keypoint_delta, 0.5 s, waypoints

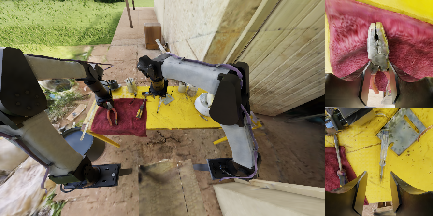R -15 431 361, 5 91 41, 98 3 -18, 41. L -324 488 327, -4 99 10, 93 0 37, 32. Camera 515, 2 84 55, 100 -2 0

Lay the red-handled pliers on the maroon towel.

R499500499510502496501499497 L497506498473499490532499514
